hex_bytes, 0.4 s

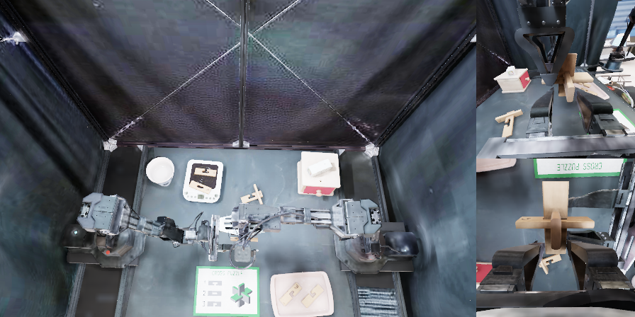R 26 1042 232, 3 100 0, -100 3 4, 28. L 20 1081 208, 100 -2 -5, -5 1 -100, 39. Camera 1257, 0 90 43, 100 -1 0

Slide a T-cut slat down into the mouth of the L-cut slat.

7FA8047FB800800800FFF7C47F860A8007E7820501
